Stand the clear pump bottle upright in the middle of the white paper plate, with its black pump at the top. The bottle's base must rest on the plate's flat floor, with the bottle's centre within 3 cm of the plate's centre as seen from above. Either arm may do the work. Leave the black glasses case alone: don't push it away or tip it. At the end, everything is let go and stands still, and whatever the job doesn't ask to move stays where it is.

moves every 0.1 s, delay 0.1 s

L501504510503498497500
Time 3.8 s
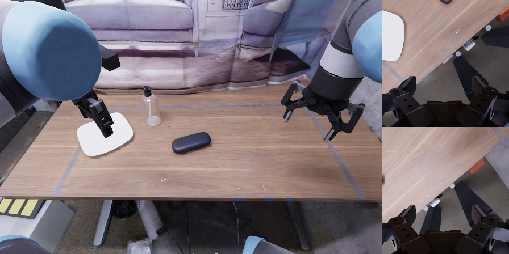C546 R568588333498600498575500433085 L446583333500600502574501432085

L502508521507496494500
L503518537512492489500
L503525546515491487500
L503532552517490486500
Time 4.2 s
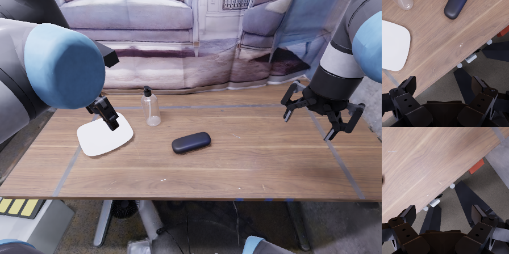C546 R568588333498600498575500433085 L447587345511598516579501439085

L502533552517490487500
L502536551518489488500
L502537550518489488500
L502539548519489489500
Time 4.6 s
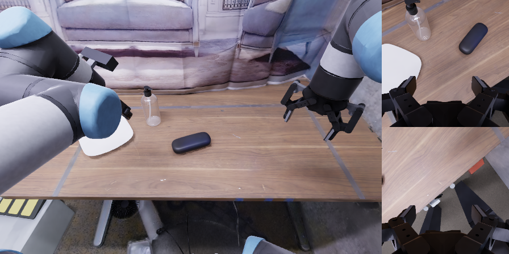C546 R568588333498600498575500433085 L448598365523588541586501450085

L502539547518490489500
L502539544519490490500
L503538543519490490500
L503536539520489491500
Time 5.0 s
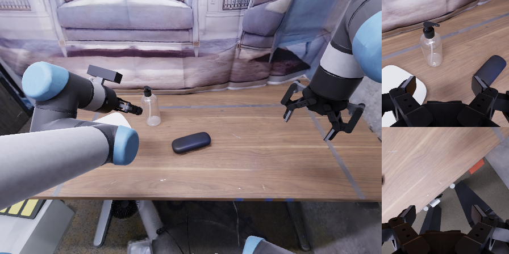C546 R568588333498600498575500433085 L449611383527571565592501461085

L504534537520489492500
L504526527516491494500
L504520519512494496500
L503511507506497498500
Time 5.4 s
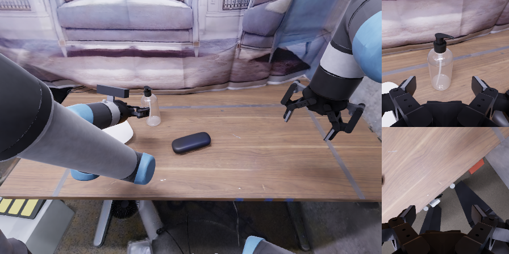C546 R568588333498600498575500433085 L450619393524553581596500472085

L501507502
L500502499
L500503499
L500503499
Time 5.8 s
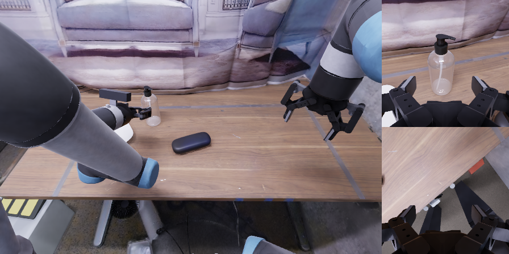C546 R568588333498600498575500433085 L451621395523549584596500474085

L500502499
hold
hold
hold
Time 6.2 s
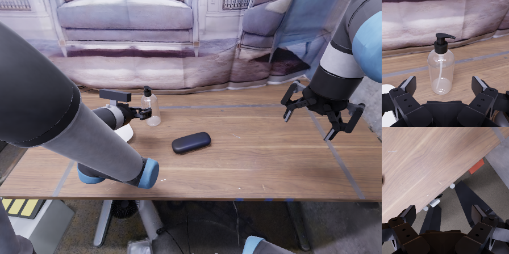C546 R568588333498600498575500433085 L451621395523550584596500474085

hold
L500505507
L501509514
L502516525
L504518530
L506521535
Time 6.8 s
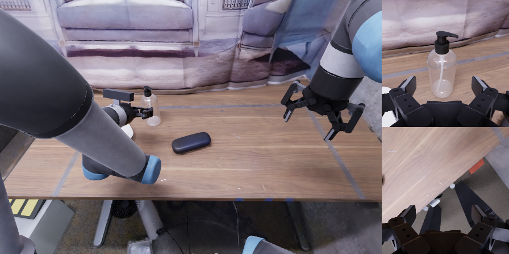C546 R568588333498600498575500433085 L452626402523550584596500474085

L507520534
L508520534
L508519534
L507516528
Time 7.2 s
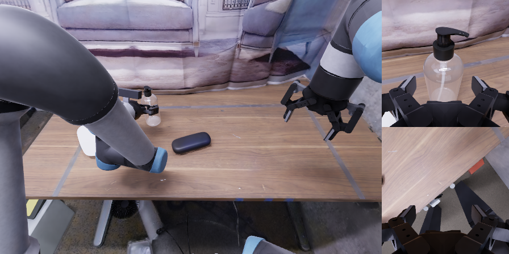C546 R568588333498600498575500433085 L454633414523550584596500474085

L505513522
L503509513
L502506510
L501503505
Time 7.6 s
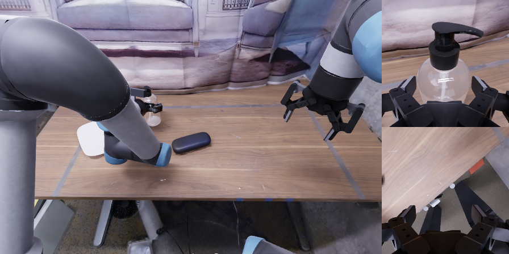C546 R568588333498600498575500433085 L456637420523550584596500474085

L501501503
L500501501500500500460
L500500501500500500460
L500500501500500500460
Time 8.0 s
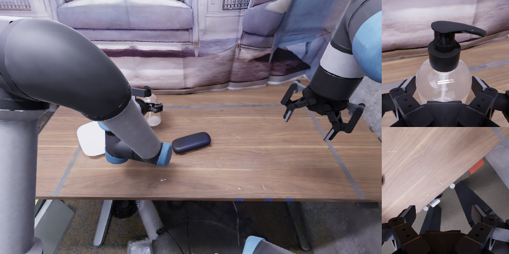C546 R568588333498600498575500433085 L456637421523550584596500474077

L500500501500500500460
L500500501500500500460
L500500501500500500460
L500491500500500500460
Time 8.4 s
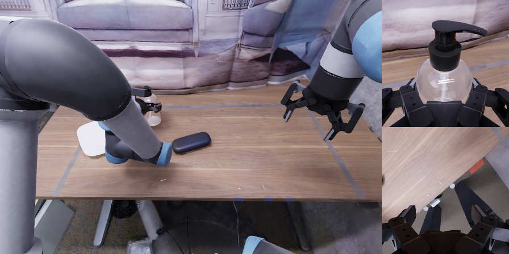C546 R568588333498600498575500433085 L456637421523550584596500474066

L500481500
L500467500
L500461500
L499465499
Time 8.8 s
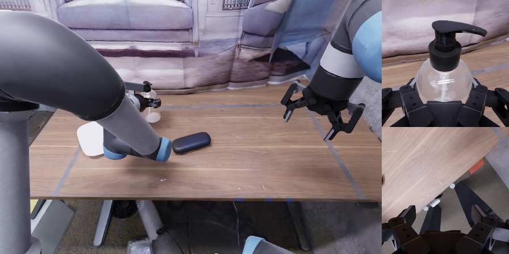C546 R568588333498600498575500433085 L456628421523550583596500474066

L499475499
L500488499
L500494499
L500497500
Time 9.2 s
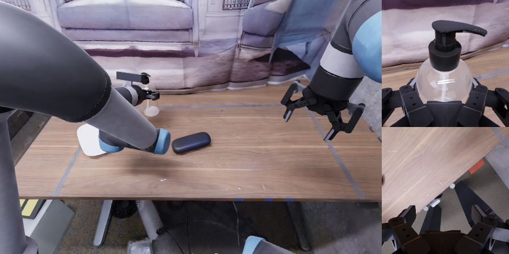C546 R568588333498600498575500433085 L456623421523550583596500474066

L500497500
L500497499
L500498499
hold
hold
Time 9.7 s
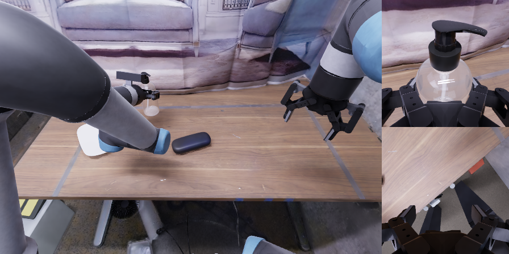C546 R568588333498600498575500433085 L456622421523550584596500474066

hold
L490497496500498500490
L481494491500496500490
L464492483500493500490
L455491478500492500490
L442494473500491500490
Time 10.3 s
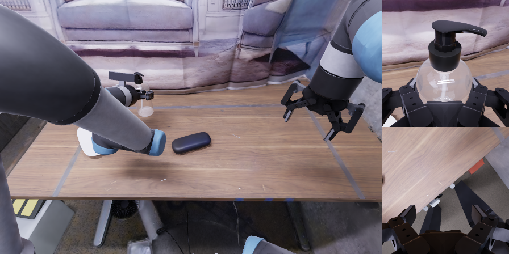C546 R568588333498600498575500433085 L446619416517550585598500480066

L437496470500490500490
L433503468500490500490
L434507468500489500490
L441513472500490500490
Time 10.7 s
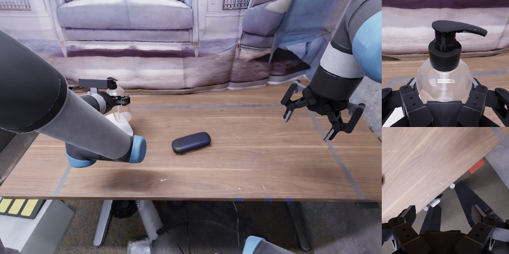C546 R568588333498600498575500433085 L422619405506550587600500493066

L449517475499491500490
L464519482499493500490
L474518487499494500490
L488512494500497500490
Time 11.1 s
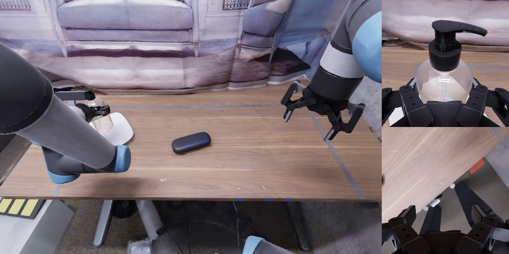C546 R568588333498600498575500433085 L408624398498550587600500503066

L494507496
L499504499
L499504499
L499503499
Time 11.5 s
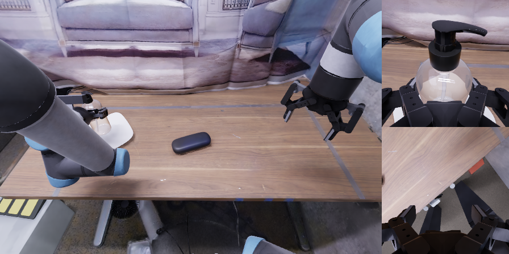C546 R568588333498600498575500433085 L407626397497550587600500504066

L499503499
L499502499
hold
hold
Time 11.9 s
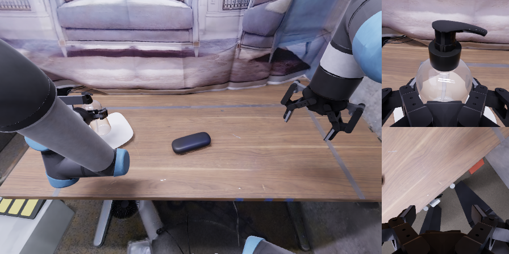C546 R568588333498600498575500433085 L406626397497550587600500504066

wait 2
L499505504
L499509508
L499516510
L499518508
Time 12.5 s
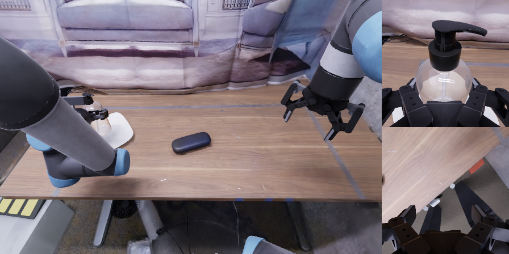C546 R568588333498600498575500433085 L406628398497550586600500504066

L499518505
L499514503
L500508502
L500505502
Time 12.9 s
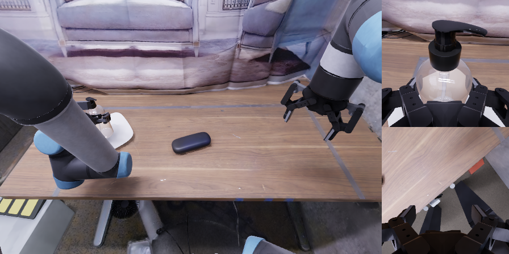C546 R568588333498600498575500433085 L406635400497550586600500504066

L500502502
L500502502
hold
hold
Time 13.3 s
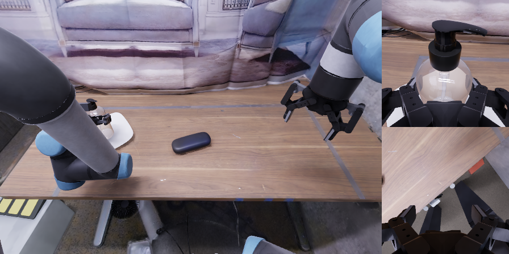C546 R568588333498600498575500433085 L406636400497550586600500504066

hold
hold
hold
L500500500500500500519
L500500499500500500519
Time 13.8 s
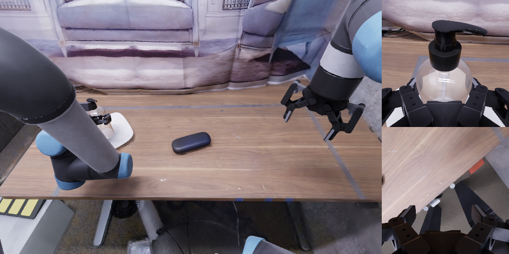C546 R568588333498600498575500433085 L406636400497550587600500504066

L500499499500500500519
L500499498500500500514
L500495491
L501490483
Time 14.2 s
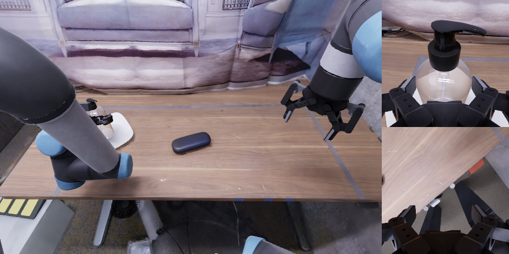C546 R568588333498600498575500433085 L406636399497550586600500504085

L501482471
L501477464
L502474460
L502473461
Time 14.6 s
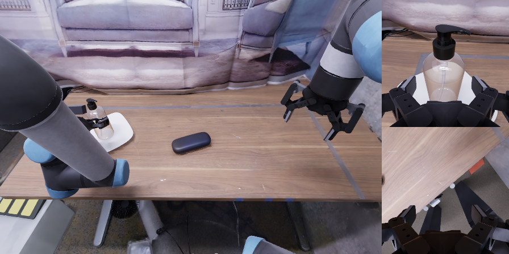C546 R568588333498600498575500433085 L406629387497550586600500504085

L501478470
L501482477
L500491489
L500495494
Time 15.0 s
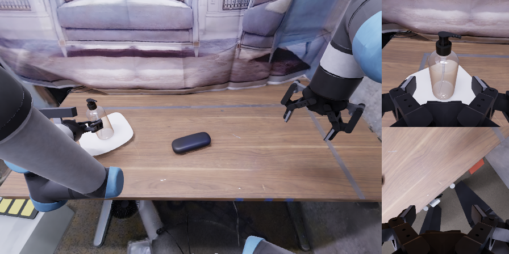C546 R568588333498600498575500433085 L407623379497550586600500504085

hold
hold
hold
hold
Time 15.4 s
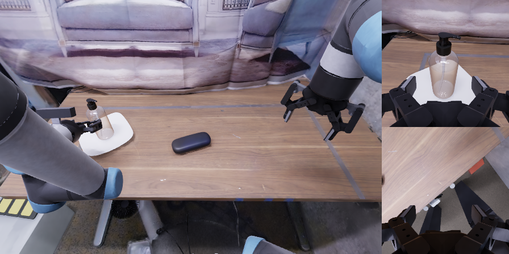C546 R568588333498600498575500433085 L406623378497550587600500504085

hold
hold
hold
hold
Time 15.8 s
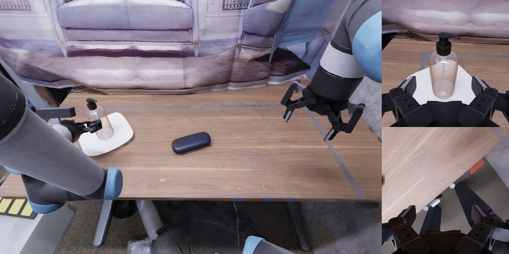C546 R568588333498600498575500433085 L406622378497550587600500504085

hold
hold
hold
hold
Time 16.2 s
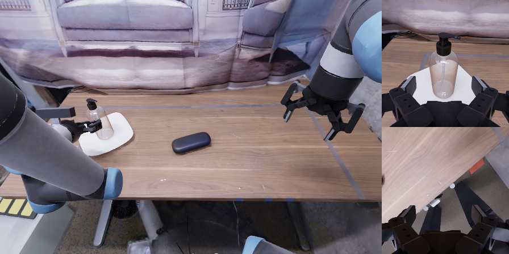C546 R568588333498600498575500433085 L406622378497550587600500504085

done
